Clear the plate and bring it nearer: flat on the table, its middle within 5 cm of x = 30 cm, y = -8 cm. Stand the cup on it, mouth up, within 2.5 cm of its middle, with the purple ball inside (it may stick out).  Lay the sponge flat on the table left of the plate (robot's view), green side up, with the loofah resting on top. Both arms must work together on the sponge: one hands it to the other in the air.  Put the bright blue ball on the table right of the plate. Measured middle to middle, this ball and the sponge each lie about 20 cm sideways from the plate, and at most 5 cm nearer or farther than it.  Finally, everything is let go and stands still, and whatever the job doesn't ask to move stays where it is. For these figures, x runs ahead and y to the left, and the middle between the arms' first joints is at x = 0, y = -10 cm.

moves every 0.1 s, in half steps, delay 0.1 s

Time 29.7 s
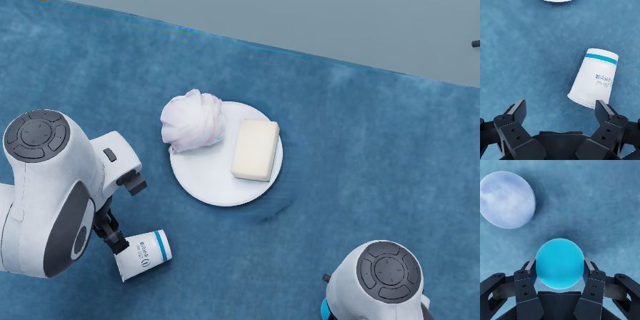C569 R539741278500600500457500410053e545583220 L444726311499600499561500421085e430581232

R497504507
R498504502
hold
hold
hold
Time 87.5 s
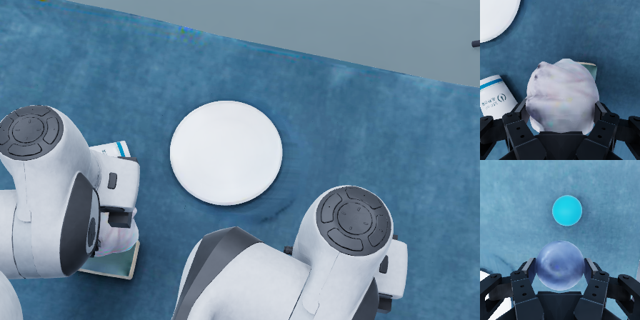C569 R525712283501600499481499402059e490613175 L444720309499600500493500400072e440583220

L493500465500508498490
L496502470500506498490
L500502478
L504504487
L507506495
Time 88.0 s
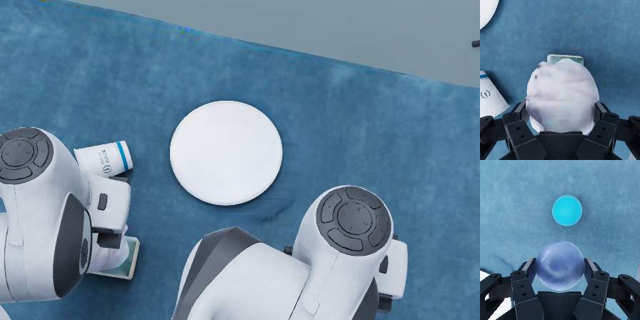C569 R525712283501600499481499402059e490613175 L441722303497600499491499400072e441583215

L510508498
L512512500499504494490
L515512501499504494490
L516510501499502494490
L517508503499502494490
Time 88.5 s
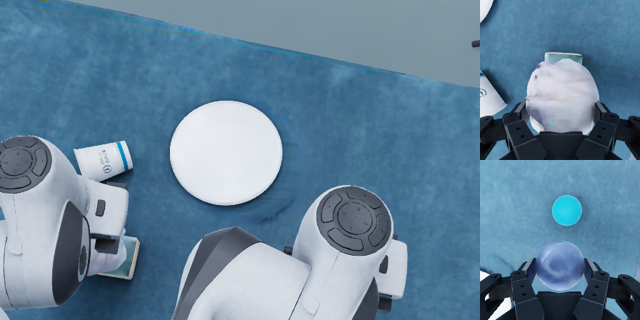C569 R525712283500600499481499402059e490613175 L440724303497600500490500400072e441583216

L516504501
L515502501
L515502501
L515502501
L515502501
L515502501
L515500501
L515500503
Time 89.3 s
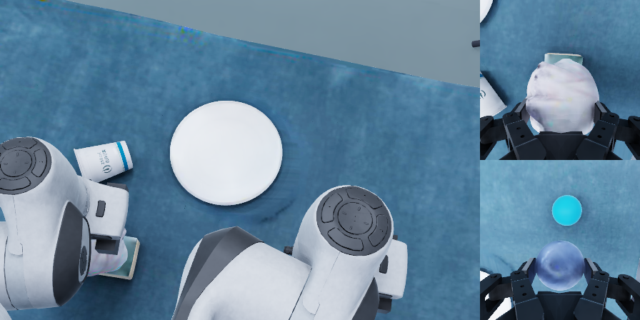C569 R525712283500600499481499402059e490613175 L440724302498600500490500400072e441583217

L513500504
L513500504
L511500504
L511500504
L511498504
L511498504
L511498504
L511498504
L511498504
L511498504
L509498502
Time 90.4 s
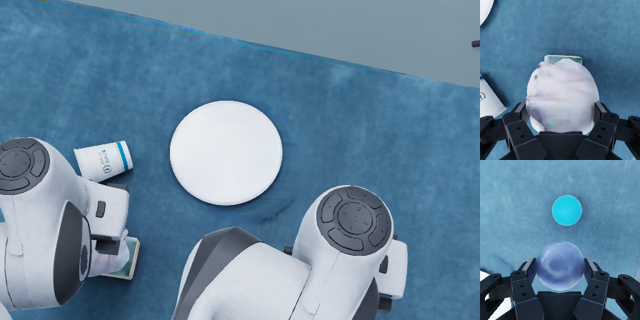C569 R525712283500600499481499402059e490613175 L441724302499600500490500401072e440583217

L507500503
L504500501
hold
hold
hold
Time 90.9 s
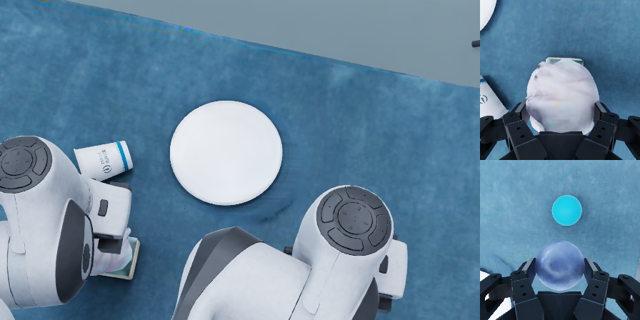C569 R525712283500600499481499402059e490613175 L441724303500600500489500401072e440583218

hold
L500500500498500500514
L498500498498500500513
L498500498498500500513
L496500499498500500508
L496494499
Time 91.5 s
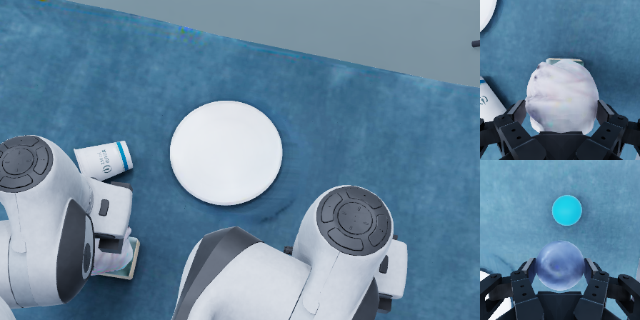C569 R525712283500600499481499402059e490613175 L442724303500600500489500401085e440583217

L496486499
L496458499
L495430497
L500404508500506502500
L503388518502510502500
L517402535505522503500
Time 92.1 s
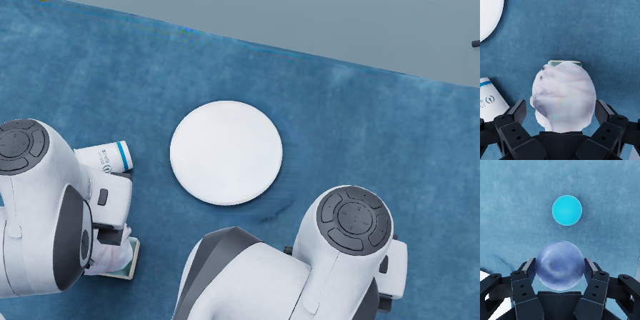C569 R525712283500600499481499402059e490613175 L443717304501600498488498401085e441584213

L526422550503532504500
L525448546501532504500
L529472555496536503500
L535490563496540503500
L531500555494536503500
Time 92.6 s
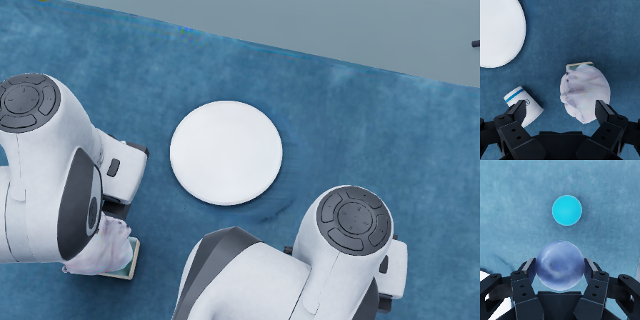C569 R525712283500600499481499402059e490613175 L449705313500600503472502404085e442585207

L537506564494538501500
L539506574496540503500
L532506569498534502500
L533506577498536502500
L535506583498540502500
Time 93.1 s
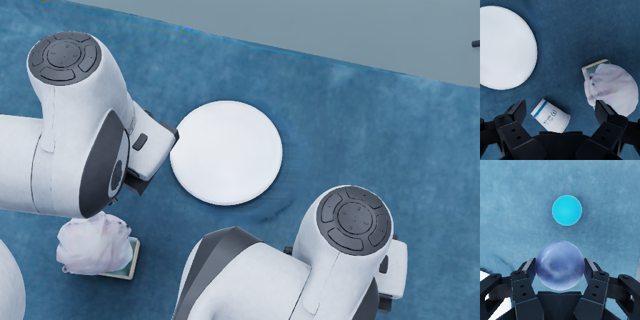C569 R525712283500600499481499402059e490613175 L459704324500600501448501415085e439582223

L527506574498534502500
L532506579498536500500
L535506583498540500500
L529506574500534502500
L531504577498536502500
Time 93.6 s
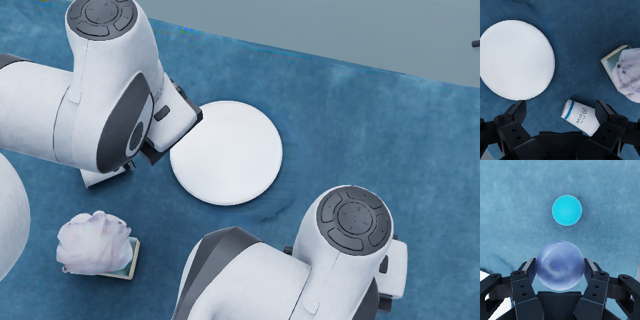C569 R525712283500600499481499402059e490613175 L467705336501600500429501429085e435582238

L534504581498540502500
L528504572498534502500
L531504575496536503500
L534504579496540503500
L528502568497536505500
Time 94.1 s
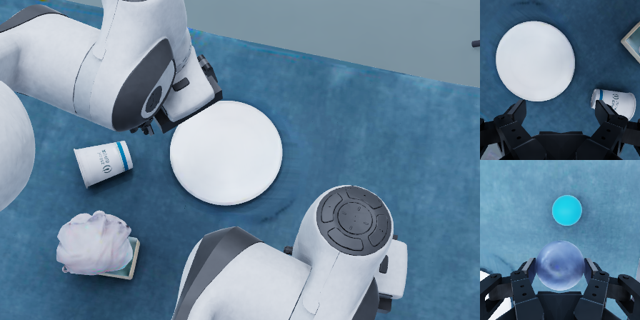C569 R525712283500600499481499402059e490613175 L475705348501600501415502447085e431586252

L535504573497538505500
L538504578497540505500
L531504567497534505500
L533514573497536505500
L533526577499538504500
